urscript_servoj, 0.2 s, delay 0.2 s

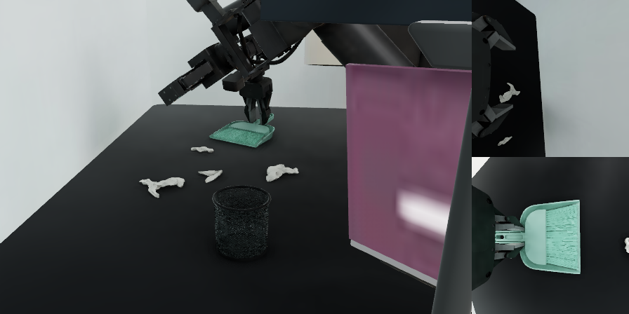R joints -65 -63 97 -123 -85 79 -24, 221 -296 41, -8 -15 -99, 88 -48 0, 30. L joints 22 11 10 -161 24 80 4, 353 216 221, 80 -14 -58, -16 -99 2, 107. Camera 162 1009 401, 9 -94 -34, -100 -10 0
servoj([-1.1295, -1.0994, 1.6861, -2.1399, -1.4786, 1.3757, -0.4219]) # right
rq_move(184) # right
servoj([0.3843, 0.1963, 0.1746, -2.8089, 0.4154, 1.3876, 0.0751]) # left
rq_move(0) # left

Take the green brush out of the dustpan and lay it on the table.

servoj([-1.1303, -1.0992, 1.6866, -2.1406, -1.4816, 1.3757, -0.4251]) # right
rq_move(255) # right
